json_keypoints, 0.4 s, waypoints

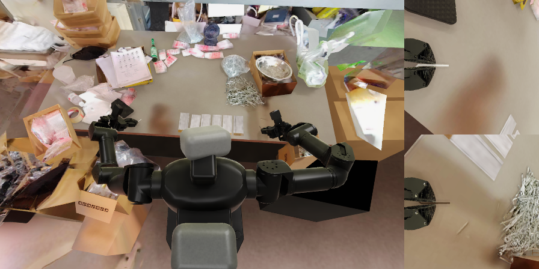R 463 -382 12, 53 26 -81, 46 -89 1, 3. L 532 445 11, 49 -50 -71, -71 -71 0, 2. Camera -192 -2 1231, 46 1 -89, -1 -100 -1
{"right": {"points": [400.0, -413.9, 108.6, 458.1, -372.1, 11.6, 468.6, -392.5, 11.8]}, "left": {"points": [472.6, 504.8, 96.5, 524.0, 437.0, 11.1, 539.8, 452.7, 11.1]}}

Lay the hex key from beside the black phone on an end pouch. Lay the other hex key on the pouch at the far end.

{"right": {"points": [399.6, -407.5, 116.0, 457.7, -366.3, 18.9, 466.8, -384.1, 18.9]}, "left": {"points": [471.9, 500.2, 104.9, 524.5, 433.2, 19.8, 538.7, 447.3, 19.8]}}
